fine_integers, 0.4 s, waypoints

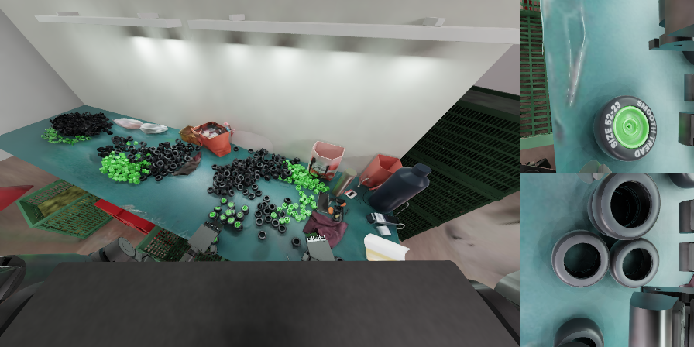R 252 -265 61, 0 0 -100, -86 50 0, 60, tips -59 -57 142, -74 -125 141, -51 -145 140, -6 -90 64. L 329 250 45, 0 0 -100, 100 0 0, 59, tips -57 77 132, -67 141 126, -47 171 130, -11 105 32. Base. Camera 59 -1 897, 66 -1 -75, 0 -100 0
25181,-26545,6130,-15658,27202,19,5968,-5857,-5712,14227,-7419,-12488,14077,-5091,-14456,13957,-566,-9019,6407,32907,24990,4530,-22166,-22244,40,5853,-5733,7744,13238,-6700,14099,12650,-4666,17069,12975,-1106,10476,3198,0,0,0

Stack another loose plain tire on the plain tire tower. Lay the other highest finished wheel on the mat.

25339,-26699,10990,-15611,27179,-31,6225,-5857,-5728,14218,-7406,-12463,14066,-5071,-14418,13943,-567,-9015,6392,33701,24977,12630,-22285,-22371,-33,6154,-5730,7788,13205,-6705,14109,12653,-4666,17069,12975,-1098,10476,3226,0,0,0
